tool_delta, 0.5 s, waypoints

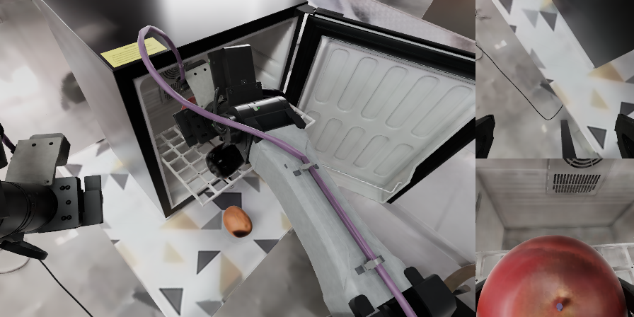R -49 369 389, -44 61 66, 79 -10 61, 79. L -241 378 178, -12 87 47, 98 2 20, 90. Camera 697, 7 80 60, 100 -8 0

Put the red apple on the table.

R524493413495547501495 L500500500
